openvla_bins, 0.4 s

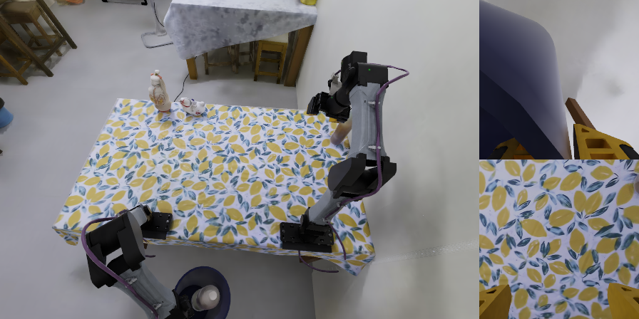R 287 -155 741, -11 18 98, 96 27 6, 66. L -220 523 717, -26 60 76, -87 18 -45, 11. Camera 842, 2 -51 -86

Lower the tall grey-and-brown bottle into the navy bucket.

168 104 134 137 160 148 182 128 128 128 128 128 128 0
